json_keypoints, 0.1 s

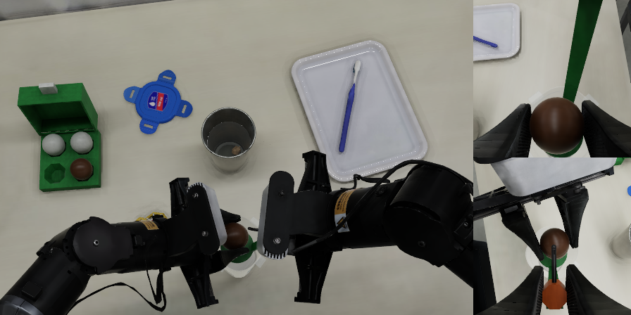R 195 -39 292, 13 54 -83, 97 -23 0, 16. L 208 7 208, 10 -74 -67, -99 -12 -1, 38. Camera 90 17 914, 31 -4 -95, -13 -99 0
{"right": {"points": [179.3, -104.2, 392.2, 176.8, -35.2, 292.4, 212.3, -43.5, 292.4]}, "left": {"points": [195.6, 94.7, 288.7, 179.0, 3.0, 207.9, 236.2, 10.1, 208.6]}}

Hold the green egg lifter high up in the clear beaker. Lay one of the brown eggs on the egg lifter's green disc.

{"right": {"points": [179.4, -104.1, 392.3, 179.3, -35.8, 292.4, 209.8, -42.9, 292.4]}, "left": {"points": [194.8, 92.1, 283.6, 180.3, 0.5, 203.2, 231.6, 6.9, 203.3]}}
